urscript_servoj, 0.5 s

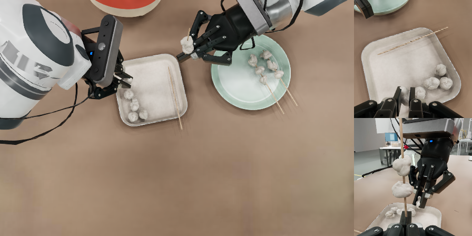R joints 35 32 -2 -128 90 102 -160, 274 -53 94, -47 86 -21, 88 48 -1, 2. L joints -52 18 -10 -139 -100 162 136, 235 70 46, -11 -54 -83, -99 17 2, 14. Camera 1 -1 858, 19 -5 -98, 0 -100 5
servoj([0.6052, 0.5589, -0.0378, -2.2422, 1.5781, 1.7808, -2.7856]) # right
rq_move(248) # right
servoj([-0.8989, 0.3129, -0.1724, -2.4326, -1.7416, 2.8225, 2.3661]) # left
rq_move(215) # left

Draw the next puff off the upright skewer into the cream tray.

servoj([0.6022, 0.5539, -0.0374, -2.2447, 1.5786, 1.7807, -2.7833]) # right
rq_move(255) # right
servoj([-0.8960, 0.3502, -0.1637, -2.4060, -1.8153, 2.8223, 2.4649]) # left
rq_move(169) # left
